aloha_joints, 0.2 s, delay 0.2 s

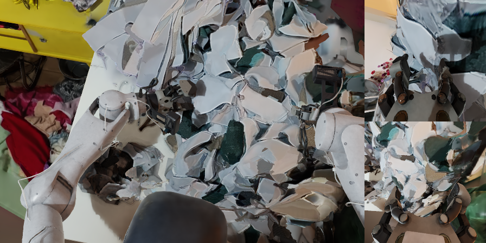R joints 30 -41 2 -88 1 32 76, 564 -244 360, 57 9 -81, 14 -99 -1, 121. L joints 36 -64 -49 -55 130 -12 44, 621 91 144, 49 -85 -17, -32 0 -95, 70. Camera 18 -46 1403, 38 11 -92, 27 -96 0
[0.629, -1.126, -0.857, -0.966, 2.276, -0.209, 0.776, 0.58, 0.518, -0.722, 0.040, -1.534, 0.016, 0.567, 1.334, 1.00]

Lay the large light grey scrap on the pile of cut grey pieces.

[0.612, -1.154, -0.849, -0.936, 2.284, -0.204, 0.770, 0.54, 0.518, -0.722, 0.040, -1.534, 0.016, 0.567, 1.334, 1.00]
